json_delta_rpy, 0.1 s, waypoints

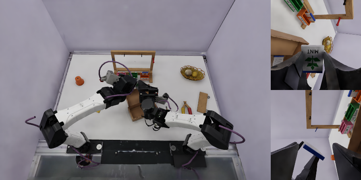R 300 -26 231, 99 1 -11, -11 -6 -99, 68. L 317 25 244, 85 -13 -51, 42 -43 80, 43. Camera -149 10 974, 50 0 -87, 1 -100 1

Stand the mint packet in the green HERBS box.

{"right": {"position": {"x": 1.9, "y": 1.7, "z": 2.9}, "rotation": {"roll": 0.2, "pitch": 0.2, "yaw": -1.6}, "grip": 0.76}, "left": {"position": {"x": 31.4, "y": 2.8, "z": 23.3}, "rotation": {"roll": -14.2, "pitch": -10.8, "yaw": 7.4}, "grip": 0.35}}
